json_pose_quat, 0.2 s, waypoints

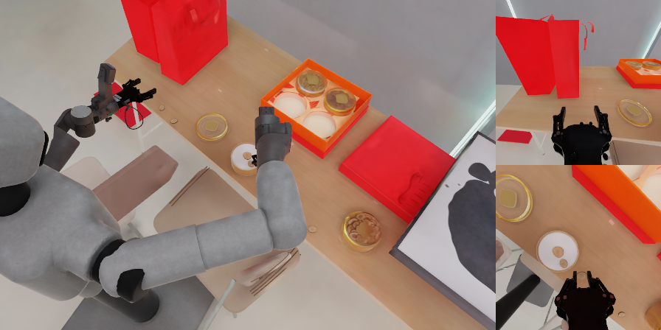R 514 -271 68, 18 9 -98, 44 -90 0, 25. L 569 231 134, 96 -16 -25, -16 -99 1, 70. Camera -52 -515 1096, 45 25 -86, 47 -88 0
{"right": {"position": [0.514, -0.271, 0.068], "rotation": [0.025, -0.969, -0.225, -0.100], "gripper": 0.025}, "left": {"position": [0.569, 0.231, 0.134], "rotation": [0.053, 0.788, -0.060, 0.611], "gripper": 0.070}}

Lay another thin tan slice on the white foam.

{"right": {"position": [0.532, -0.248, 0.071], "rotation": [0.024, -0.972, -0.208, -0.105], "gripper": 0.019}}
